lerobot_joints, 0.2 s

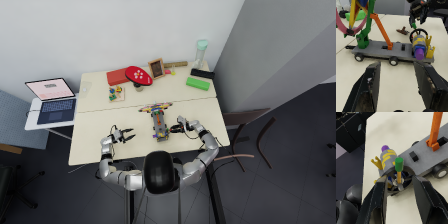R joints -58 -61 71 21 79 10 66, 279 -72 86, -1 95 -30, 86 -14 -49, 28. L joints -25 64 -20 27 -58 -15 -81, 276 184 121, 33 -93 -15, -94 -33 1, 38. Camera 45 -41 994, 38 -2 -93, -9 -100 -2
{"right_j1.pos": -57.6, "right_j2.pos": -60.7, "right_j3.pos": 70.6, "right_j4.pos": 21.5, "right_j5.pos": 78.9, "right_j6.pos": 9.9, "right_j7.pos": 66.2, "right_grip.pos": 35, "left_j1.pos": -24.9, "left_j2.pos": 63.6, "left_j3.pos": -20.4, "left_j4.pos": 27.1, "left_j5.pos": -58.5, "left_j6.pos": -14.7, "left_j7.pos": -80.7, "left_grip.pos": 46}

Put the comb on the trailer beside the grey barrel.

{"right_j1.pos": -53.2, "right_j2.pos": -64.9, "right_j3.pos": 68.9, "right_j4.pos": 18.3, "right_j5.pos": 83.1, "right_j6.pos": 8.8, "right_j7.pos": 62.2, "right_grip.pos": 34, "left_j1.pos": -24.9, "left_j2.pos": 63.6, "left_j3.pos": -20.4, "left_j4.pos": 27.1, "left_j5.pos": -58.5, "left_j6.pos": -14.7, "left_j7.pos": -80.7, "left_grip.pos": 47}
